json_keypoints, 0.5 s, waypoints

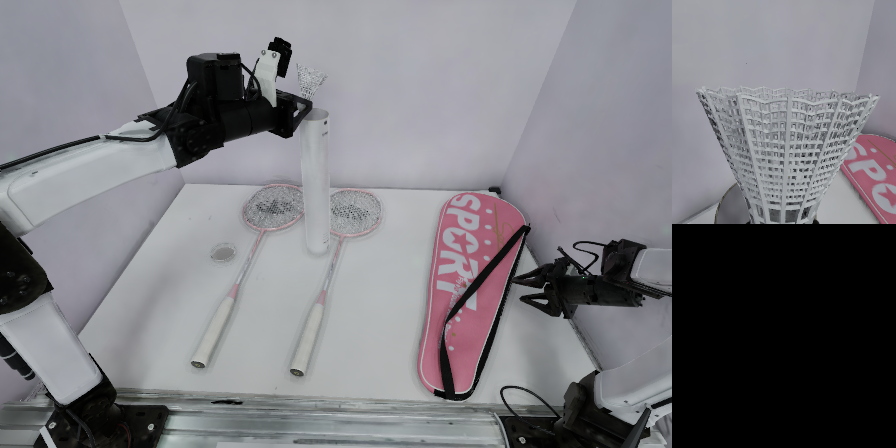R 282 -412 75, 50 56 -66, 44 49 75, 45. L 433 79 424, 79 -60 -13, -61 -79 0, 22. Camera -177 1 658, 75 1 -66, 3 -100 1
{"right": {"points": [221.8, -479.9, 153.8, 267.5, -428.5, 50.2, 296.1, -396.4, 99.4]}, "left": {"points": [338.3, 151.0, 439.5, 420.0, 61.9, 424.4, 445.7, 95.6, 424.5]}}

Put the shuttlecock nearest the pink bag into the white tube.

{"right": {"points": [221.8, -479.9, 153.9, 267.6, -428.4, 50.5, 296.1, -396.5, 99.4]}, "left": {"points": [369.9, 131.5, 444.5, 454.1, 43.8, 436.0, 478.7, 77.5, 435.7]}}
